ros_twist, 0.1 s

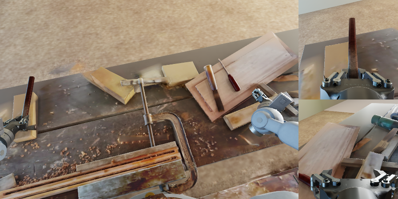R 401 -654 157, 51 -65 -57, -82 -56 -10, 99. L 606 480 110, 74 -3 -67, -16 -98 -14, 24. Camera 107 1 965, 45 -12 -88, -25 -97 0

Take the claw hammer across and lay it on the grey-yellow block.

right_twist: {linear: {x: 0.004, y: -0.122, z: -0.052}, angular: {x: -0.08, y: 0.08, z: -0.60}}
right_gripper: {position: 0.100}
left_twist: {linear: {x: 0.026, y: 0.098, z: -0.085}, angular: {x: -0.26, y: 0.28, z: 0.33}}
left_gripper: {position: 0.000}
